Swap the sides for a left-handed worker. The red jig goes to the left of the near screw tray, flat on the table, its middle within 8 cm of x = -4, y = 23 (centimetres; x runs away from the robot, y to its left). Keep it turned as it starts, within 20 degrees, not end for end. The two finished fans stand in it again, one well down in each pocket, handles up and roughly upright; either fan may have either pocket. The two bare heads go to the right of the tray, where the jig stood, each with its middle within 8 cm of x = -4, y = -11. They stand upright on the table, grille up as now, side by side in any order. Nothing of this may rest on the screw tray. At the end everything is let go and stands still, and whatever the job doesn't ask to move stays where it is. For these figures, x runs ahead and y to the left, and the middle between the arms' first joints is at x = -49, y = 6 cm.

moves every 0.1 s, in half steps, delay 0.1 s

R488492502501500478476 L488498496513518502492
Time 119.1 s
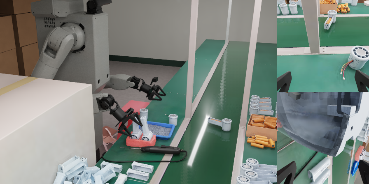C521 R498699620572564474560423477089e353686658 L540696736587535466463502407089e389685788

R478482503504502456476 L484496491522530501492
R470502504506504475487 L485494495523530500500
R465506510507504472500 L487496498525528500500
R488490502503502473500 L487496494519524500500
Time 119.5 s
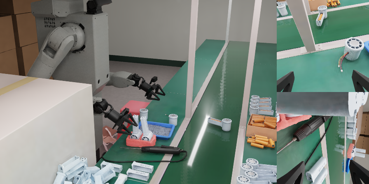C521 R495697621584547474542412476064e344682665 L537696735581541458449512415081e393683800

R473494501503504467500 L479496488524534502500
R466492506505504454500 L473498490533544503500
R458490506508504444500 L468496488541552503500e595456639
R455506511510504450500 L467494490547558501500e616444646
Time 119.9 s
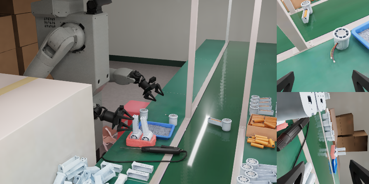C521 R491690622595516474510404475064e337678673 L533696733570550449433522429081e401680815

R459502510507504447500 L461496486549564502500e639432649
R463498515515502450500 L461496486554570502500e661420647
R465504521523498458500 L457498487558576503500e683406644
R468508530537492466500 L454500489565580503500e704394636
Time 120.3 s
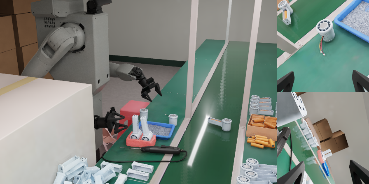C521 R483688625595481473473410467064e333674682 L528697730555561443417531453081e414674831

R470512536548488473500 L452504491568584502500e723384624
R476518540550486474500 L451506494573590502500e736378606
R481520543550486474500 L451508498577592503500e743378583
R487526543548484475500 L453510506581596501500e740384558
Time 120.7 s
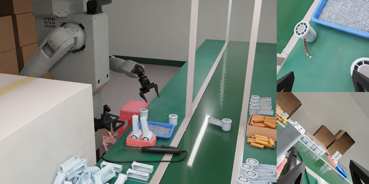C521 R477690633591469474460434437064e331672686 L521698726537572442408536485081e432666842

R490524539548484475500 L458510513583596501500e733398531
R499526532549490496500 L459514516587598499500e724412505
R504526528548494517500e468478481 L458520519591602500500e716428482
R502518523548494528500e461472480 L459524521596608501500e712444458
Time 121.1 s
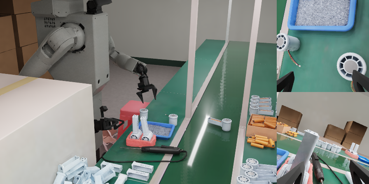C521 R476696641591472469461466415064e330671686 L515699721521583448408535518081e451660845

R502516523548492530500 L460526525601612499500e711456437
R506516517546496528500 L463528528603614498500e708462421
R509514520543496525500 L466528531607618497500e707466407
R510510516532496519500 L476524534602610494500e697464408
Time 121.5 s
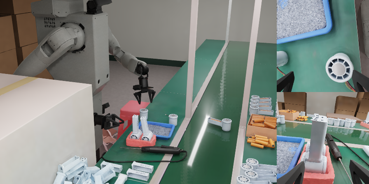C521 R477701646595502469469489406064e323666684 L509701718507590458416528546081e464659842

R507506508521498512500e497500486 L485522537597602492500e687460410
R503504503511498507500e497502486 L497514539586588491500e665460419
L506508540577574490500e643462431
R502498495 L514504540564560490500e619466441
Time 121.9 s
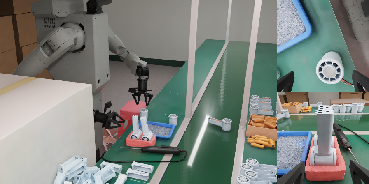C521 R477702648595514471471500404064e323665684 L504704718498597475430517569081e475658837

R503498497 L521498535554548490500e598468453
R503498497 L523494530541536490500e577474465
L526492519526522491500e553480475
L524488509513510494500e531486487
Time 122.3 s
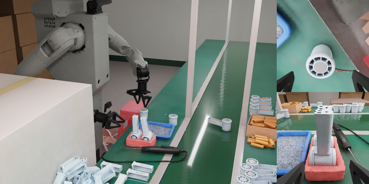C521 R478702648595514471471500404064e323665683 L503705723497600497446501584081e485655831

L517490500503504497500
L507496502
hold
hold
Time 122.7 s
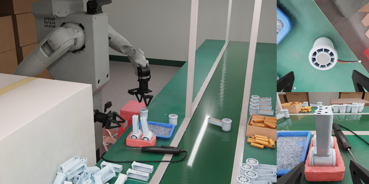C521 R478702648595514471471500404064e323666683 L506704723500600500449500586081e488654830

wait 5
R518504496501502496500 L502514499
R537506491502502493500 L502530499
R567510485503504490500 L502550499
R585512481505504490500 L499562498e502500499
R581510482504502492500 L493558498e506496498
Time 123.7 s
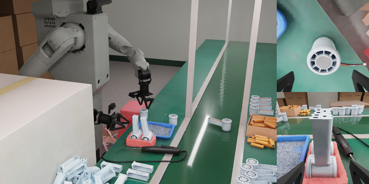C521 R486703645595511470469502405064e330672683 L507711723500600500450500586081e488655830

R569506485 L501542502
R543508489 L520518495498496494500
R528508495 L511514496
R512506498500500500460 L501508496499498498460
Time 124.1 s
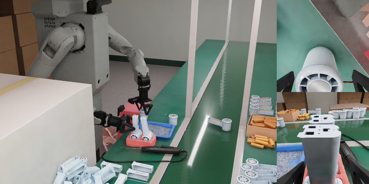C521 R498703642595508469469504405064e341680681 L506719724500600501449499586081e488655830

R504506501500500500460 L498502494500500500460e512490498
R499506504502500499468 L501498496498500501473e513488500
R499504503500500500488 L499498498498500501485
R498504501501500502489 L502498499499498498485
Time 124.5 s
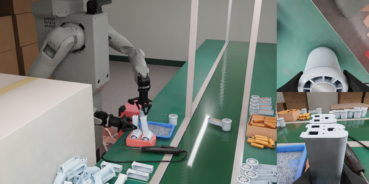C521 R499704642595508470470504405030e342680681 L506720722499600500450499587055e489654829

R499504503501500502489 L503500501500498500485
R499504503500500500489
hold
hold
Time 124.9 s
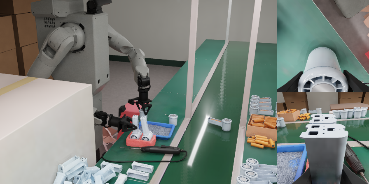C521 R499704642595508470470504405030e342680681 L506720722500600500449500586055e489654829

hold
hold
R500482500 L502480499
R500462500 L500458500
R496440501 L502434506
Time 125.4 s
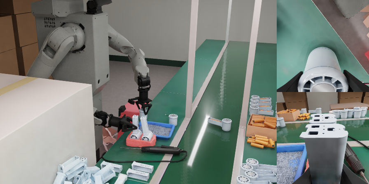C521 R499704642595509470470504405030e342680681 L506718723499600501449499586055e489653830

R491412503 L509416507
R488412502 L526432533499492496490e518444534
R486424503 L534456556499482496490e506436553
R488450502 L549482597504470499490
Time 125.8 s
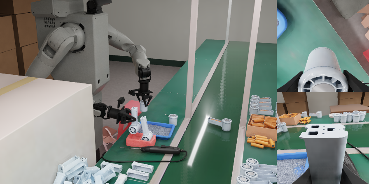C521 R497691642595509470469505405030e339679682 L508705726499600499446500584055e491646834

R492462501 L559496619504462499490
R496476499 L550508620504462501490
R497484499 L543514618504464501490
R499488498 L533532590503476501490
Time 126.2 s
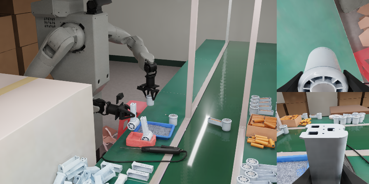C521 R496686643595510470469505405030e338677683 L519703746500600499428501569055e486633848

R499488498 L524550568503486501490
R499488498 L507564532
R501488497 L495568510
R502490499 L490552497
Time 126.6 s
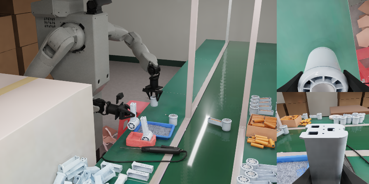C521 R496686643595510470469505405030e338677683 L524712758501600501421500561055e482628853

R500494500 L493534492
R499496498 L496520495
L498516494
L499510496500502500517
